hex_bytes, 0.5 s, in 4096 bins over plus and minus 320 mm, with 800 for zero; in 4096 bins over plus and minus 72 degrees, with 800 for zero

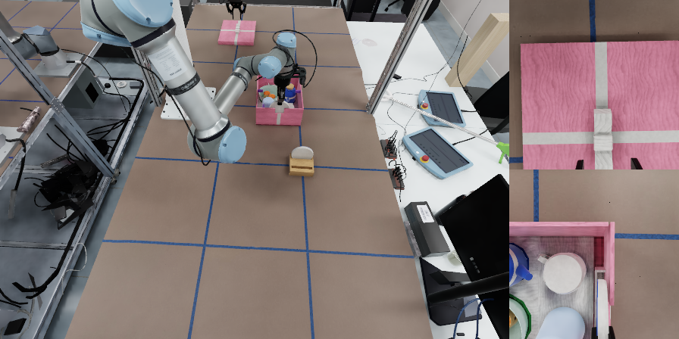R 123 852 978, 0 100 2, -2 2 -100, 12. L -121 889 1882, -1 100 -1, -100 -1 5, 49. Camera 1004, 0 83 56, 100 0 0

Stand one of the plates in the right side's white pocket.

800805875800800800FF6800800800800800800713
